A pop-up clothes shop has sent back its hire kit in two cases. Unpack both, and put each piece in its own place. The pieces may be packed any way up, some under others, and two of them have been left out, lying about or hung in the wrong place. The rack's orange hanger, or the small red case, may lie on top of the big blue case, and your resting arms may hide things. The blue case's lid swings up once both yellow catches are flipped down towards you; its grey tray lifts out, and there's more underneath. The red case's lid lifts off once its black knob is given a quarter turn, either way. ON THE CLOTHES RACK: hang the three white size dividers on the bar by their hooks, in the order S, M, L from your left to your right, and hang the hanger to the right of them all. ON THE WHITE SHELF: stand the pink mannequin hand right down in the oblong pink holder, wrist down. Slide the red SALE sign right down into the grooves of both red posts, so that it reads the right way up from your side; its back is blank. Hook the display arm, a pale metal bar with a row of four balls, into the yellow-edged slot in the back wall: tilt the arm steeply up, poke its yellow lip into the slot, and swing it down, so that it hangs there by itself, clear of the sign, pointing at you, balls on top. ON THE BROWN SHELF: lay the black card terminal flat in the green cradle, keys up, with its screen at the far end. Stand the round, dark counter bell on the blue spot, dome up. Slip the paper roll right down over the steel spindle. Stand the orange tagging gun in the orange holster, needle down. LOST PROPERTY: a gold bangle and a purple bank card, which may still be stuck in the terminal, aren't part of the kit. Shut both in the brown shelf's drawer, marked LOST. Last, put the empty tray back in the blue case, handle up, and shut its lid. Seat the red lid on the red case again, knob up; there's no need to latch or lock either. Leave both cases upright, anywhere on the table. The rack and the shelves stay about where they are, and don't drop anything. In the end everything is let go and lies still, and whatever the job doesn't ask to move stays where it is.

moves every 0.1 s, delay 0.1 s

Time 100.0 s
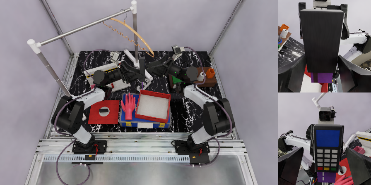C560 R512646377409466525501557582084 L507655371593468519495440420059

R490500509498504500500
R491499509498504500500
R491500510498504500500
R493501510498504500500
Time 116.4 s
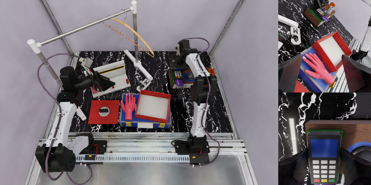C560 R570717427498589545600500506059 L468664366585513551550447431078

R501509494501500500490
R501509494501500500490
R500509493501501500490
R500509493
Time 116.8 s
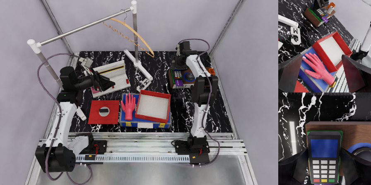C560 R570717427497587548600500506059 L468664366585513551550447431078

R501509493
R501508493
R501508492
R501508492
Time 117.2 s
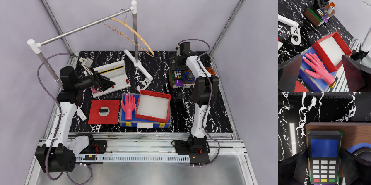C560 R570717427497586550600500506059 L468664366585513551550447431078

R501508493497500500490
R501508493496500500490
R501507493496500500490
R500507493496500500490
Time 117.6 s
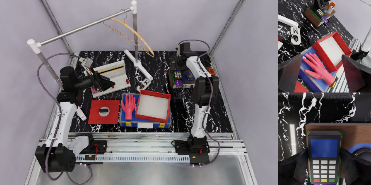C560 R570717427497586551600500506059 L468664366585513551550447431078

R500507493496500500490
R500507493496500500490
R501507493496500500490
R501507493496500500490
R500506494497500500490
R501504487492500500490
R501503479487500499490
R501503479487500499490
R501496484487500499490
R500486492490500500490
R500480498493500500490
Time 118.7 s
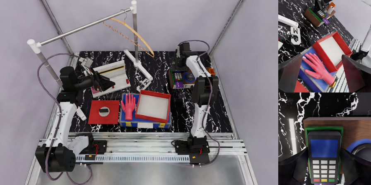C560 R570718424498591542600500506059 L468664366585513551550447431078

R500475504498500500490
R499479508
R498482514505500501490
R498484515507500501490
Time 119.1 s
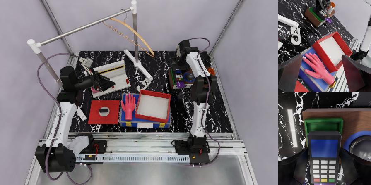C560 R570716420498594534600500506059 L468664366585513551550447431078

R498484516508500501490
R498483518509500501490
R498483519509500501490
R498484518509500501490
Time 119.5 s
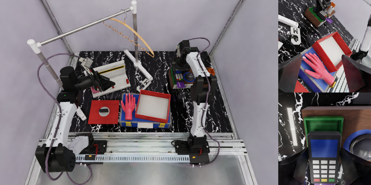C560 R570716420498594534600500506059 L468664366585513551550447431078

R498487515507500501490
R499494509504500501490
R499498505
R499500503
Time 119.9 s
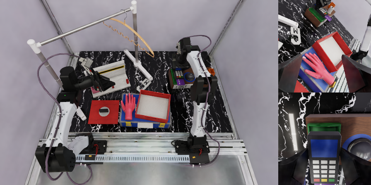C560 R570712424498592539600500506059 L468664366585513551550447431078

R500502501
hold
hold
hold
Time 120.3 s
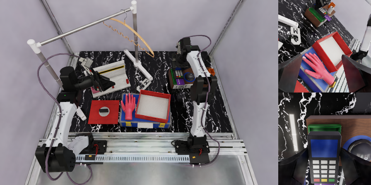C560 R570713424497592539600500506059 L468664366585513551550447431078

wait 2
R499503499499500499490
R499506498498499499490
R499507498
R499508497497499498490
R499509497497499498490
R499507497497498498490
R500504497498499498490
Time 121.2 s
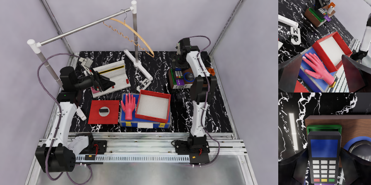C560 R570715424498593538600500506059 L468664366585513551550447431078

R499501497
R499499497
R499499497
R500499497
R500499497
R501499497
R501499497
R501499497
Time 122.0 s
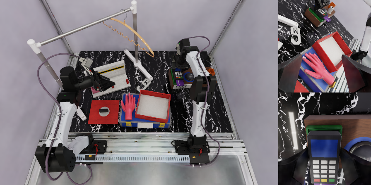C560 R570716424498593537600500506059 L468664366585513551550447431078

R501499498
hold
hold
hold
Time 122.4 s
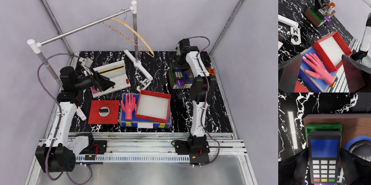C560 R570716424498593536600500506059 L468664366585513551550447431078

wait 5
R498498499
R498497499
R498497499
R499497499
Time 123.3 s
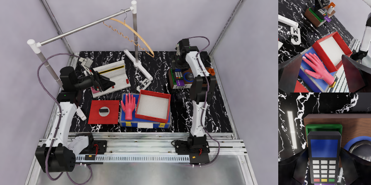C560 R570716423498593536600499507059 L468664366585513551550447431078

R500497499
R501497500
R500497500
R501497500
R501497500
R500497500
R500497500
R500497500
R500497500
R500497500
R500497500
R500497500
R500498500
hold
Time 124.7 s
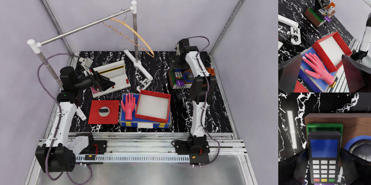C560 R570715423498593536600499507059 L468664366585513551550447431078

hold
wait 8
R500504500
R500506500
R500508501
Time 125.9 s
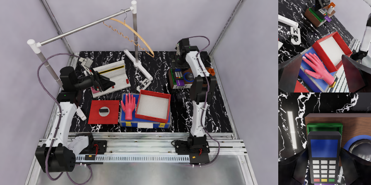C560 R570715423498593536600499507059 L468664366585513551550447431078

R500508502
R500507503
R500507504501499500490
R500505503
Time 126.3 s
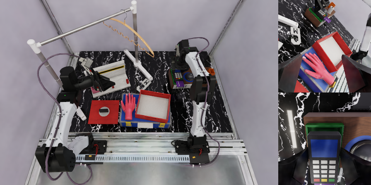C560 R570718422498594535600499507059 L468664366585513551550447431078

R500502504
R500502505
R500502505502499500490
R500503505503499500490
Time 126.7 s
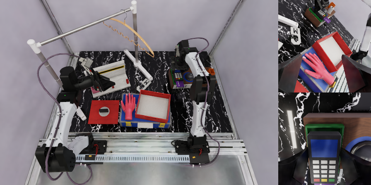C560 R570718423498593536600499507059 L468664366585513551550447431078

R500503505504499500490
R500503503504499500490
R500503503505499500490
R500503503505499500490
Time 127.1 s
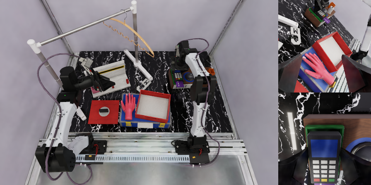C560 R570718423498592539600499507059 L468664366585513551550447431078

R500503503505499500490
R500503503504499500490
R500504503504499500490
R500504502
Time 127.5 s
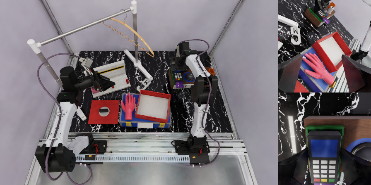C560 R570718424498590543600499507059 L468664366585513551550447431078

R500504502
R500504501
R500502501
R500503501
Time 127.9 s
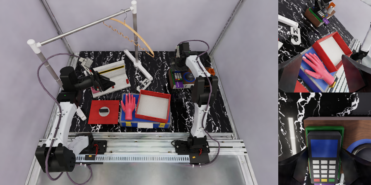C560 R570718424498590544600499507059 L468664366585513551550447431078

R500502501
R500502501
R500502501
R500502501
R500502501
R500502501
R500502501
R500502501
R500502501
R500502501
R500502501
R500502501
R501502501
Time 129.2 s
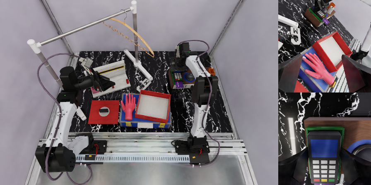C560 R570718424497590544600499508059 L468664366585513551550447431078

R501502501
R501502501
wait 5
R500502500499501500518
R500502500499501500518
R500502500499501500516
R500503497
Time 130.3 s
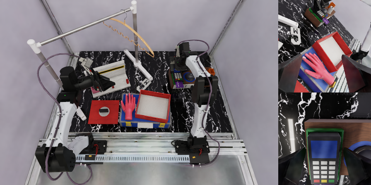C560 R570718425498589546600499508076 L468664366585513551550447431078

R500503496
R500503496
R500503496
R500503495497501501500
R500502494497500500500
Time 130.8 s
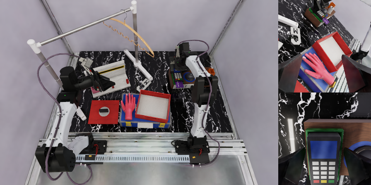C560 R570719424498590545600499507076 L468664366585513551550447431078

R500494492497500500500
R500487491497500500500
R500477493
R500469497501500501500
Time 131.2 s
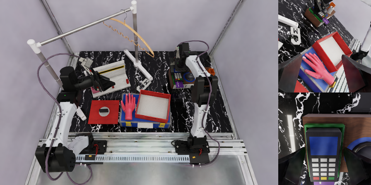C560 R570718422498591541600499508076 L468664366585513551550447431078

R502464499506499501500
R504462499509498501500
R512466489513496501500
R521465480517495502500
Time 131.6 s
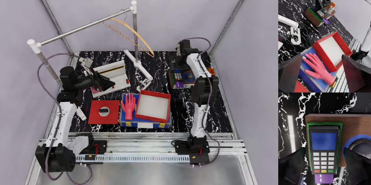C560 R570713422498590543600498508076 L468664366585513551550447431078

R528470472517495502500
R530472476518496502500
R526479479517495501500
R514486487513495501500
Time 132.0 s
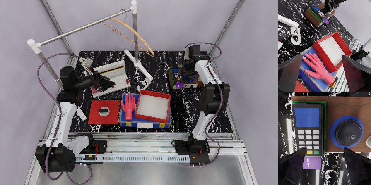C560 R581710409498586550600497508076 L468664366585513551550447431078

R514491486511495501500
R516494485510496502500
R522499476509497502500
R518494482509498502500
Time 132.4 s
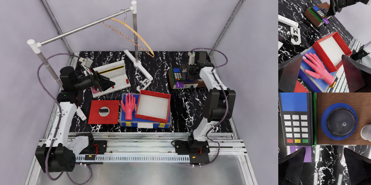C560 R588713402498585552600498508076 L468664366585513551550447431078

R518494488510499501463
R516496493510498501463
R515501492508499501474
R513504496507499501500
